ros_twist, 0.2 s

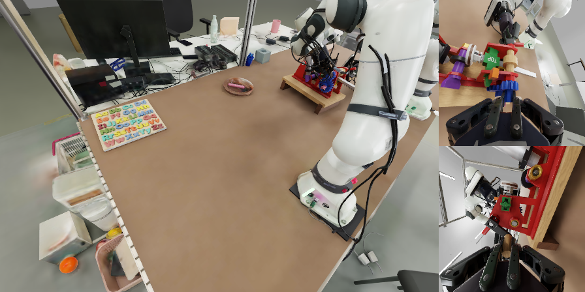R 281 -188 161, -13 99 -3, 18 -1 -98, 20. L 337 15 212, -54 -46 -70, -81 8 57, 20. Camera 4 1086 669, 47 -45 -76, -62 -78 7

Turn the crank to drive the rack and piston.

right_twist: {linear: {x: 0.000, y: 0.000, z: 0.000}, angular: {x: 0.00, y: 0.00, z: 0.00}}
right_gripper: {position: 0.000}
left_twist: {linear: {x: 0.001, y: 0.008, z: 0.001}, angular: {x: -0.01, y: 0.06, z: 0.04}}
left_gripper: {position: 0.033}
